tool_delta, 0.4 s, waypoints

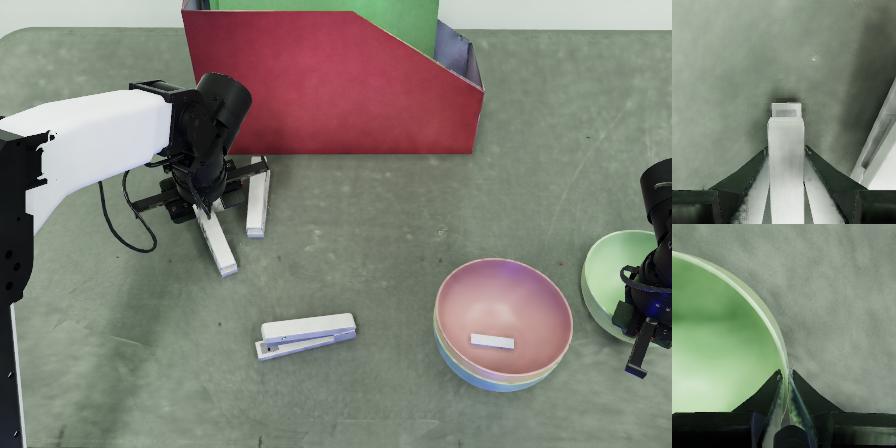R 323 621 343, 7 99 11, -51 13 -85, 3. L -176 650 537, -14 94 31, 91 0 41, 20. Camera 691, 0 78 62, 100 0 0

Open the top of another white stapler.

R500501501500500500519 L500500502500500500480
